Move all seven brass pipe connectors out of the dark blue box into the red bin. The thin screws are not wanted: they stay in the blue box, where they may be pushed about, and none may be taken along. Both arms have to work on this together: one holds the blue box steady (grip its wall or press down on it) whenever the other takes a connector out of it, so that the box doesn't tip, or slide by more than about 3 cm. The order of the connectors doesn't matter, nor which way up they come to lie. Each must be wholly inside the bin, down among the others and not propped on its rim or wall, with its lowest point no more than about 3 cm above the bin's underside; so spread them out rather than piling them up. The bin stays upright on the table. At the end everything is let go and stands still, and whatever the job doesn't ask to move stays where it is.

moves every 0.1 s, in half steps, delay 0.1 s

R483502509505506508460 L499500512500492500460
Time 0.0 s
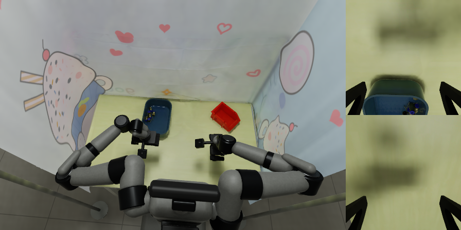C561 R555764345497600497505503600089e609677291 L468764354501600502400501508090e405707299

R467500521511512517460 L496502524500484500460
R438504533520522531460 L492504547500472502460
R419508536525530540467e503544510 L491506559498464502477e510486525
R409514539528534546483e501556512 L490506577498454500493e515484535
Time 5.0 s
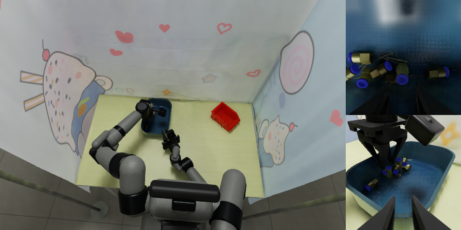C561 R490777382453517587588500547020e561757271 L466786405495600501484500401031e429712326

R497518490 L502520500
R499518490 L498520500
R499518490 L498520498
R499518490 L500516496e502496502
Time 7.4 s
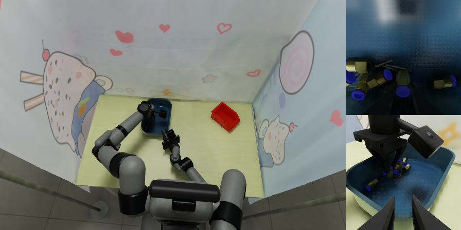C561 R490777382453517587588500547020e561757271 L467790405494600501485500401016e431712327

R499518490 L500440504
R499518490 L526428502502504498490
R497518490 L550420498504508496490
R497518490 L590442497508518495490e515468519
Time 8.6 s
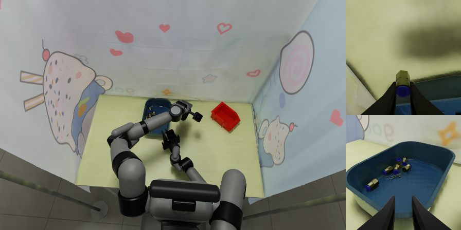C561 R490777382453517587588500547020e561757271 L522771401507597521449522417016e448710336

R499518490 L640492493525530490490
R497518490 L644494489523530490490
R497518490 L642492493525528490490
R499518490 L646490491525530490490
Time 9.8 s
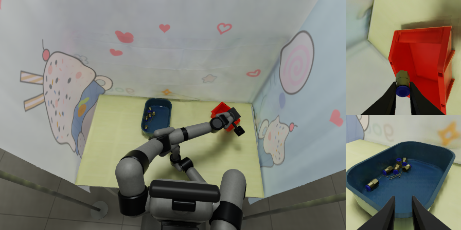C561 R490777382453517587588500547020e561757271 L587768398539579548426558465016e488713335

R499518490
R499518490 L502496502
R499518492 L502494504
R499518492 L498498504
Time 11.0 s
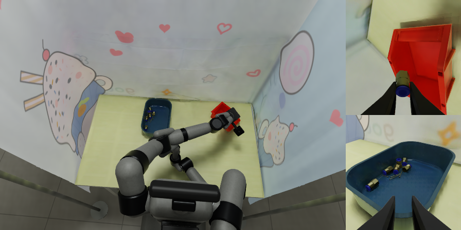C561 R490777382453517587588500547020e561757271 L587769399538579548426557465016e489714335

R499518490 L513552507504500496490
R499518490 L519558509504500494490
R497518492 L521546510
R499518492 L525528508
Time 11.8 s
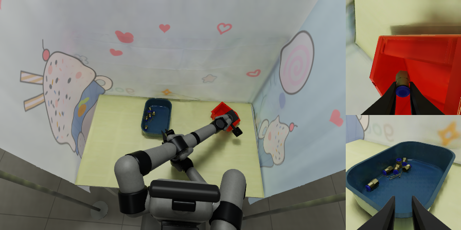C561 R490777382453517587588500547020e561757271 L591783405539576551427560467016e506711330

R497518490 L510514495
R497518490 L507508489
R499518490 L510496493
R499518490 L504498498
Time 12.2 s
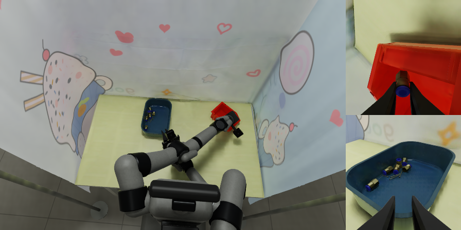C561 R490777382453517587588500547020e561757271 L592786405540577550428560466016e507717327

R497518490 L504496500
R499518490 L502496502
R499518490 L502496500
R499518490
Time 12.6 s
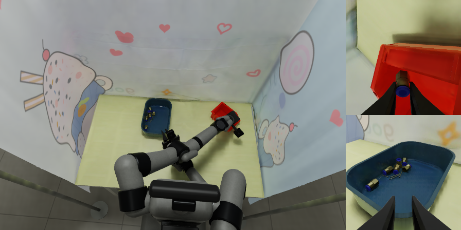C561 R490777382453517587588500547020e561757271 L593785404541576550428560466016e507717327

R499518490
R497518490 L496500504
R499518492
R499518492
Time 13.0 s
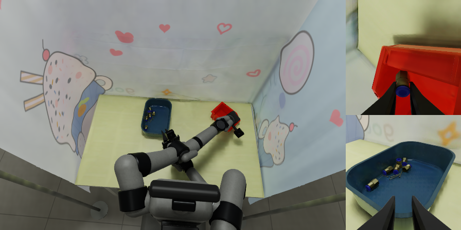C561 R490777382453517587588500547020e561757271 L593785404541576550428561466016e507717327

R497518490
R499518490
R499518490 L502500500500500500514
R497518490 L502500500500500500507
R499518490 L502500496500502500505
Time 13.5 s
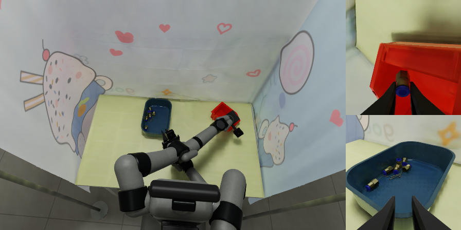C561 R490777382453517587588500547020e561757271 L593785405540576551428560466021e507717327

R497518490 L502502496
R497518490 L496502502
R499518490
R499518490
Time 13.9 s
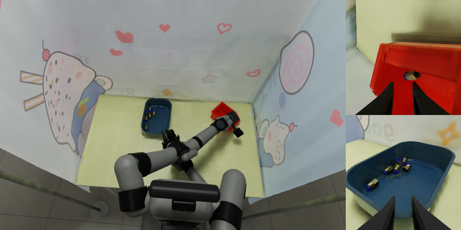C561 R490777382453517587588500547020e561757271 L593785405540577550427560466023e507717328

R497518490 L500494494
R497518490 L495486490
R499520490 L482482497
R499518490 L474482502e450548496
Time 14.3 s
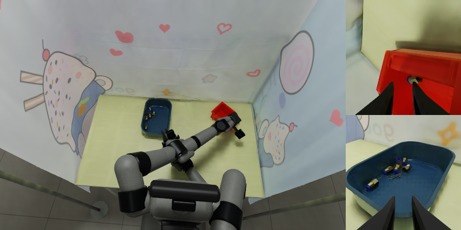C561 R490777382453517587588500547020e561757271 L594783402542576549428561467023e504718328

R497518490 L473474492498498504500e447550494
R497518490 L475464482494498504500
R499518490 L449456488487492507500
R499518490 L422448500483486509500
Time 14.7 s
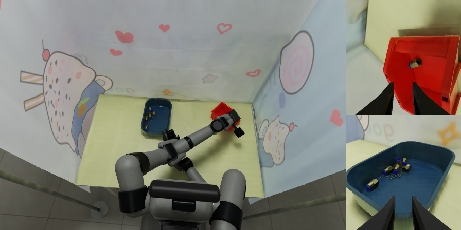C561 R490777382453517587588500547020e561757271 L589774400539578548427558465023e493725328

R497518490 L385478513479480512500
R499518492 L365506522475474510500
R497518490 L350522530473470512500
R497518490 L354520527475472512500
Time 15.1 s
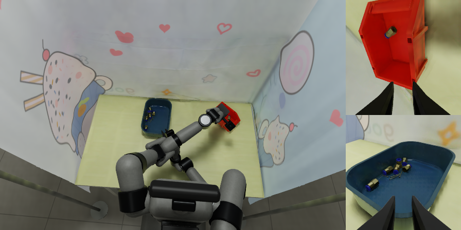C561 R490777382453517587588500547020e561757271 L567769402527588540430546446023e480730329

R499518490 L363512523475472510500
R497518490 L363512523475472510500
R497518492 L363512523475472510500
R499518490 L359512523475472510500
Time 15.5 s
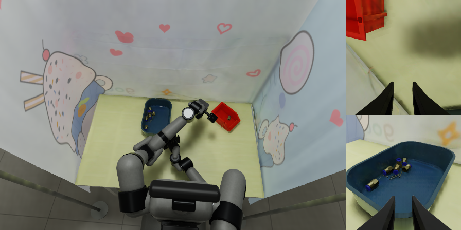C561 R490777382453517587588500547020e561757271 L539772407514595526440529426023e467731329

R499518490 L361506525475472510500e437466519
R497518490 L365504524475472510500e438452525
R499518492 L358500531481472510500
R499518490 L360502529485472507500
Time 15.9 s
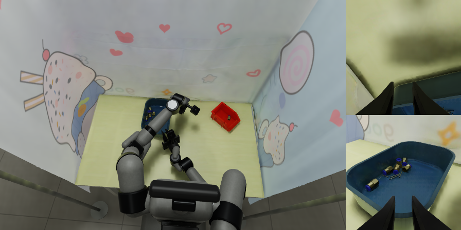C561 R490777382453517587588500547020e561757271 L512774412504599510455511412023e456726332

R499518490 L359510523485472507500
R499518492 L363510521486474505500e449452510
R499518490 L383516519488478503500e459448513
R499520490 L394516524492478507500
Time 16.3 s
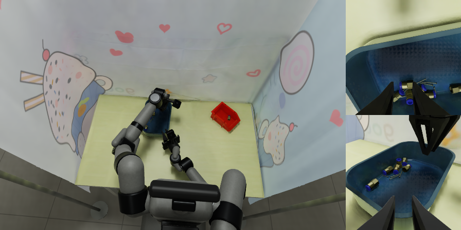C561 R490777382453517587588500547020e561757271 L484777416499600499473498404023e448721333

R499518490 L447526512496488502500
R497518490 L488534503
R499518492 L508532501e507486508
R499518490 L506536500e505482508
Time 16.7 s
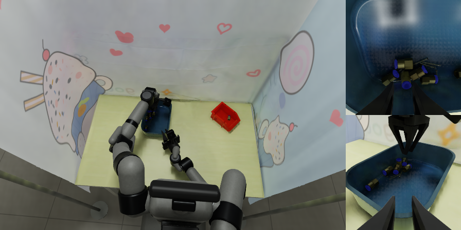C561 R490777382453517587588500547020e561757271 L474783418498600496480496402023e446717334

R497518490 L498518500
R499518492 L498496506
R499518490 L504490506
R497518490 L504492504
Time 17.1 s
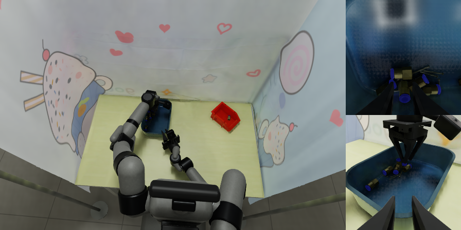C561 R490777382453517587588500547020e561757271 L474787417497600495480495402023e447716335

R497518492 L504494504
R499518492 L504494504
R499518490 L502496504
R499518492
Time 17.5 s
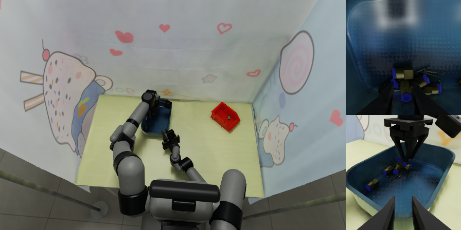C561 R490777382453517587588500547020e561757271 L474787418497600496480495402023e447715335

R499518492
R499518490
R499518492
R499518490
R499518490
R497518492 L500500500500500500518
R499518492 L500500500500500500518
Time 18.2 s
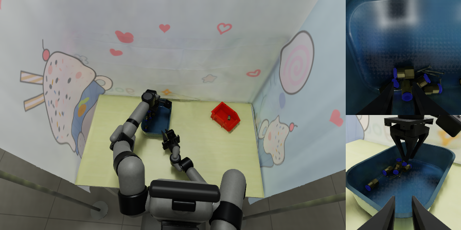C561 R490777382453517587588500547020e561757271 L474786418498600496480496402027e447715335

R499518490 L500500500500500500509
R497518490
R499518490
R499518490
R497518490 L498508498
R499518490 L496516498
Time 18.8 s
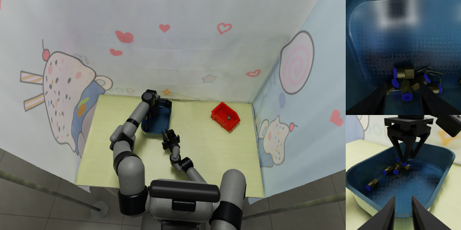C561 R490777382453517587588500547020e561757271 L474786418498600496480496402039e447715335

R499518490 L496522496
R497518490 L496522496500502500500
R499518490 L500524498e504492504
R499518490 L496526496e508490505
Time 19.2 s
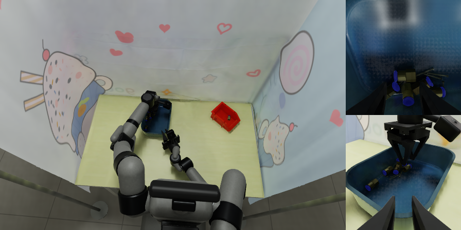C561 R490777382453517587588500547020e561757271 L474789418498600497479497402039e448715335

R497518492 L498524494
R497518490 L504516502
R499518490 L504510500
R499518492 L500504500
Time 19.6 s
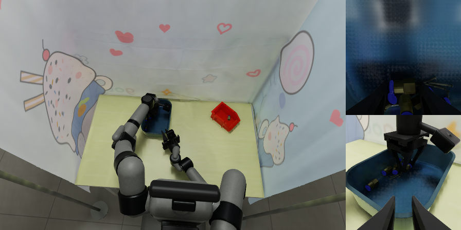C561 R490777382453517587588500547020e561757271 L474794417498600496479496402039e449715336

R497518490 L496502500
R499518490 L496502500
R499518490 L494502500
R499518490 L496502500
R497518490
R499518490
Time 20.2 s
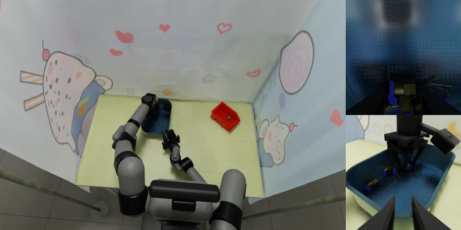C561 R490777382453517587588500547020e561757271 L474794418498600496479496402039e450715336

R499518490
R497518490
R499518490
R499518490
R497518490
R497518492 L498500500500500500461
R497518490 L498500500500500500461
R499518490 L500500500500500500473
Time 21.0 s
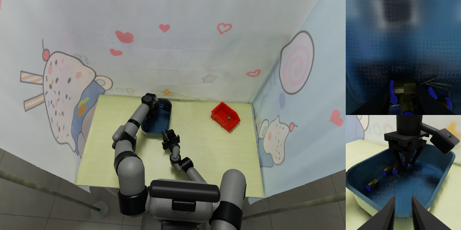C561 R490777382453517587588500547020e561757271 L473794418498600496479496402029e450715336

R499518490 L502500500500500500473
R499518490 L500500500500500500473
R497518490 L498486500
R497518490 L500470500
R499518490 L502456500
R499518490 L500448498
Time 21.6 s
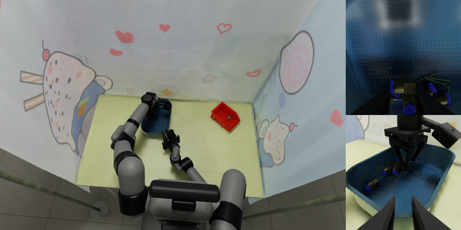C561 R490777382453517587588500547020e561757271 L474790418498600498479497402029e448714336

R497518492 L524432494500506500490
R497518490 L545420490502512500490e480454506
R499518490 L589444479500524498490e503460512
R499518492 L616466475502532498490
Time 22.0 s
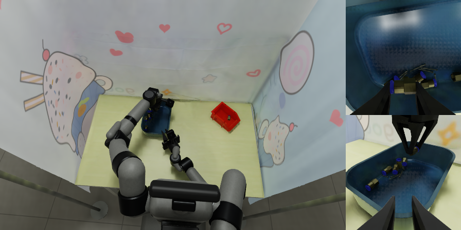C561 R490777382453517587588500547020e561757271 L480778417498600498473498404029e445709336

R497518490 L638488467500538498490
R497518490 L643500459496542500490
R499518490 L635504461496542502490
R499518490 L630504468496540502490e580482520
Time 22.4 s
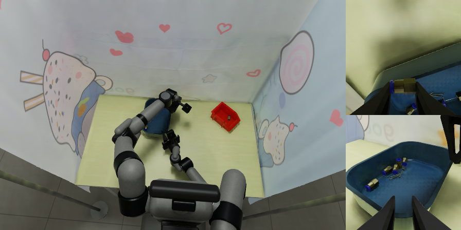C561 R490777382453517587588500547020e561757271 L506775411498600499448498415029e453708339

R497518490 L600532474498528502490e575488514
R499518492 L575554482500518500490
R499518492 L535572487498510500490
R499518492 L509584487
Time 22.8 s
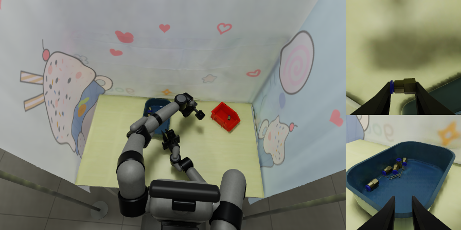C561 R490777382453517587588500547020e561757271 L524782407496600500433497426029e467707341

R499518490 L501564492
R499518490 L504538494
R497518492 L510514495
R497518490 L510502499
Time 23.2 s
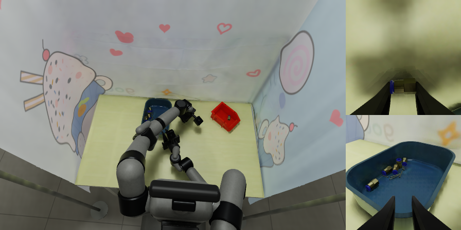C561 R490777382453517587588500547020e561757271 L523794406496600497433495426029e472711340

R499518490 L504500500
R499518490
R499518492
R499518492
R497518490
R499518490
R499518490
R497518492
R499518492
R499518490
R497518490
R497518492 L500500500500500500514
R499518492 L500500500500500500507
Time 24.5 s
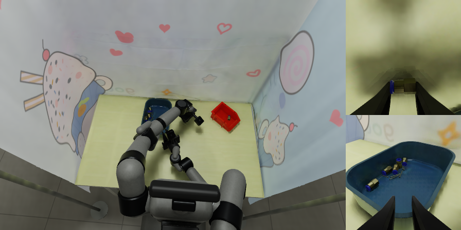C561 R490777382453517587588500547020e561757271 L524794406496600498433496426029e473711340

R499518490 L500500500500500500506
R497518490
R499518492
R499518490
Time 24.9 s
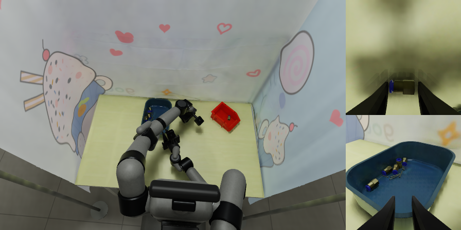C561 R490777382453517587588500547020e561757271 L524794406496600498433496426036e473711340

R499518490 L500484500
R499518492 L502470502
R499518492 L498454502
R499518490 L494444504
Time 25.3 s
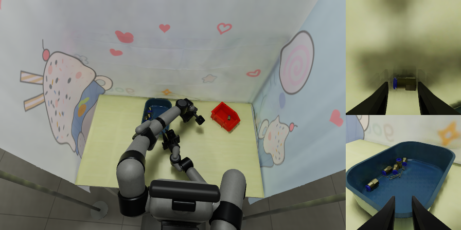C561 R490777382453517587588500547020e561757271 L525790406498600498432497426036e470710340

R497518490 L459436511502492502500
R497518490 L425432518502484502500
R499518492 L380454527502478506500
R499518490 L356476531502474506500e421464492
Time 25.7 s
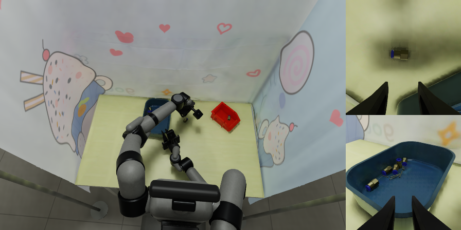C561 R490777382453517587588500547020e561757271 L517777408498600500437499422036e460706340

R499518492 L352490529503462508500e433468489
R499518492 L354492531505454514500
R499518492 L368494530505446518500
R499518490 L380500527506438520500
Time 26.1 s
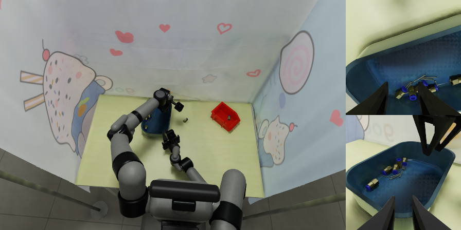C561 R490777382453517587588500547020e561757271 L487776414490600500463496407036e448701339

R499518490 L403514522506446520500
R497518490 L425522516503458516500
R499518492 L469530508502480506500
R499518490 L490538501
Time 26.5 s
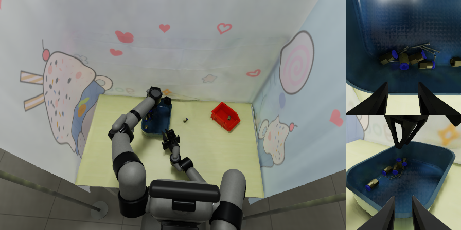C561 R490777382453517587588500547020e561757271 L469778419478598498497498400036e449701339

R499518490 L496544494
R499518492 L494540496e518508503
R497518490 L496520500e514498503
R499518492 L504504500
